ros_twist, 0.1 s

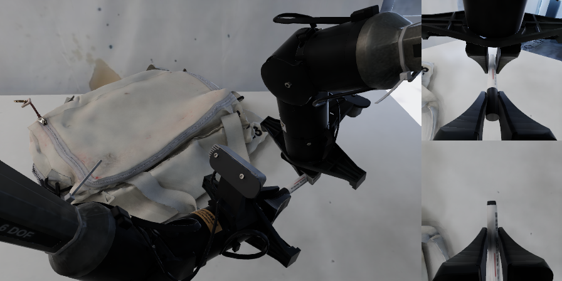R 327 -181 115, 21 -29 -93, -79 -62 1, 12. L 279 -120 110, 60 -76 -26, -79 -62 0, 14. Camera -2 -25 449, 78 1 -63, 0 -100 -1

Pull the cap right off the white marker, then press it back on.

right_twist: {linear: {x: -0.021, y: 0.026, z: -0.001}, angular: {x: -0.01, y: -0.08, z: -0.01}}
right_gripper: {position: 0.000}
left_twist: {linear: {x: 0.009, y: -0.011, z: 0.003}, angular: {x: 0.00, y: 0.00, z: 0.00}}
left_gripper: {position: 0.000}
